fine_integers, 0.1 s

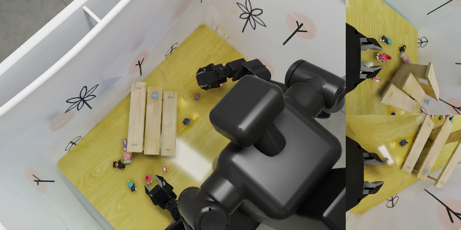R 314 -168 136, 44 28 -85, 85 -44 29, 51. L 167 288 56, 78 -3 -62, -4 -100 0, 50. Camera 101 225 1349, 16 -16 -98, -72 -69 0
31408,-16768,13565,25243,16517,8434,5129,16678,28757,5561,28108,-528,13629,5004

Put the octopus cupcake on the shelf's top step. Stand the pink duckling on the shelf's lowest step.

29303,-20110,12352,24755,17187,6228,5182,16680,28753,5557,28110,-540,13624,5118
